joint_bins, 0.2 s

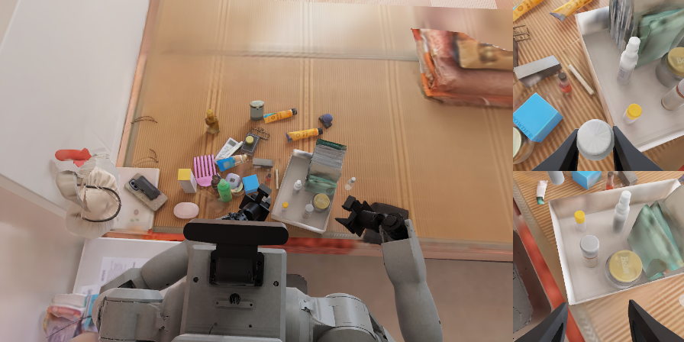R joints 36 -43 -22 125 -7 -30 61, 359 -319 198, 36 60 -71, 86 -50 1, 49. L joints 4 30 -50 -125 43 47 -36, 410 -52 165, 65 -43 -63, -55 -83 0, 27. Camera 21 -38 1378, 38 2 -93, 5 -100 0

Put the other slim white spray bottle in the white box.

128 128 128 128 128 128 128 142 132 120 125 132 127 130 126 0
